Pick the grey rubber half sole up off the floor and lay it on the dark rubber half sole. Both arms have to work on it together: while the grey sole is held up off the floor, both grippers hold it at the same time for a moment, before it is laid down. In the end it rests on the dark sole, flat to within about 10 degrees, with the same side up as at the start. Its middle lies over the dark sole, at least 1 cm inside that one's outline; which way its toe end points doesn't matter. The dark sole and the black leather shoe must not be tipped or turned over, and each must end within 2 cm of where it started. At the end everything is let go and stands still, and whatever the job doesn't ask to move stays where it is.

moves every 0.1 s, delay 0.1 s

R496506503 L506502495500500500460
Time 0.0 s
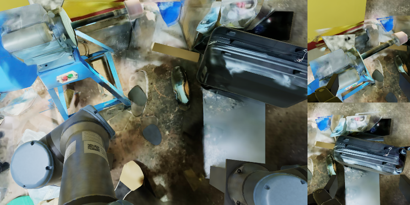C575 R595591314506589545599499487088 L415589342509588546599497485087

R492513507 L512505491500500500460
R483527513 L525511480500500500460
R477536517 L533515474500500500461
R468550522 L544522463500500500476
R464557525 L548527458500500500487
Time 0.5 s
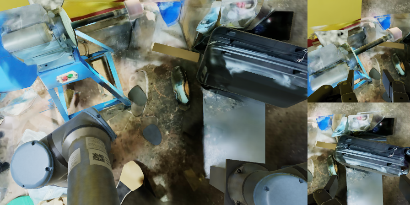C575 R589601318506589545599499487088 L424593334509588546599497485038

R461563525 L550531454
R461563524 L549532454
R461563521 L547534454
R460563520 L545536453
R460563518 L542539453
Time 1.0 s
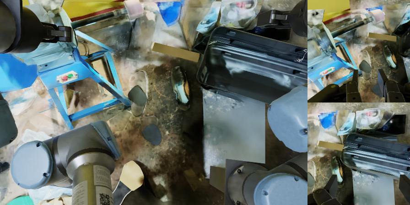C575 R572629329506589545599499487088 L446607313509588546599497485031

R460564518 L541540453
R460565516 L539542453
R460565514 L538543453
R459565511 L535545453502503502500
R460566510 L534547453503505505500
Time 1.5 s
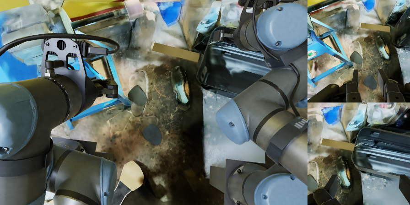C575 R554657337506589545599499487088 L463626292509588547599498485031

R459566507 L531549453507511510500
R460567506 L529551454509515514500
R459566502 L525553454511518516500
R460567501 L524553455510518516500
R460566497 L521555455511518516500
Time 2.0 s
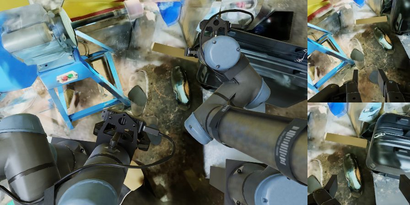C575 R536687340506589545599499487088 L476649270504583556593518467031

R461567495 L519556456511518516500
R460566491496494499500 L515558456511518516500
R460566488493489498500 L513558457510518516500
R460566483488481497500 L510560458511518516500
R461566479486478496500 L509561459511518515500
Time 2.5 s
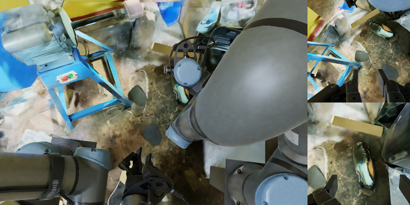C575 R518717337504592540600497496088 L483674251503573568572546448031

R463564474484475496500 L506562461511518515500
R464563470484475496500 L504562462511518516500
R467561463483475496500 L500563464511518516500
R468560460483475496500 L498565465511518516500
R471556454484475496500 L494566468510518515500
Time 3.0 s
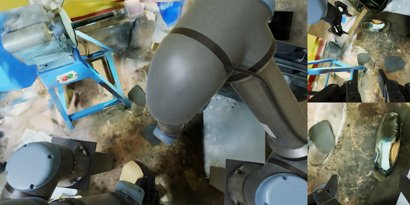C575 R501745324498599516594496534088 L484702233507561579542570442031

R472555451485476496500 L492567469511518516500
R476551446491485497500 L489561475510517514500
R478549444496493499500 L489556479509515513500
R483546439 L490544488507512510500
R486544437 L492538492506510509500
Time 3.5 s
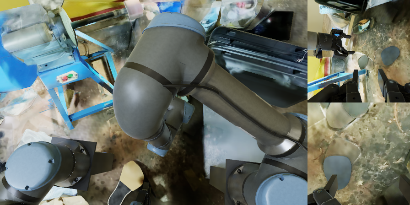C575 R489768302500600500582500557088 L480730222516550585511585448031

R490539441 L495525499504506505500
R493535447 L497518502502503503500
R497531461 L499507503
R498528470 L500503502
R500522484
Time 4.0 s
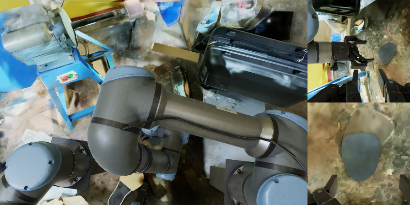C575 R485784279500600500582500557088 L478739221519547586502587451031

R500517491
R500510498
R499505499
hold
hold
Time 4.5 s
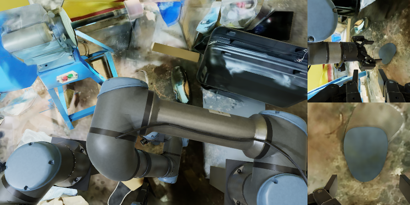C575 R485790275500600500582500557088 L478739221519547586502587451031

hold
R501506499
R502512498
R503520496
R502524496
R502528497
R501528498
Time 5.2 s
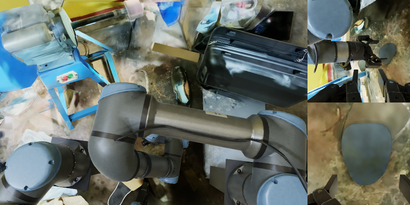C575 R486797274500600500582500557088 L478739221519547586502587451031

R501524499
R500518499
R500513500
R500510500
R500507500
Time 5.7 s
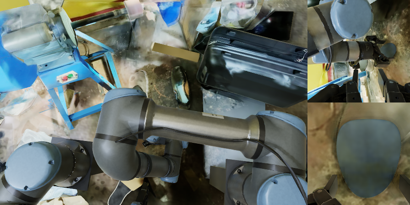C575 R486806274500600500582500557088 L478739221519547586502587451031

R500504500
R500502500
R500502500
hold
hold
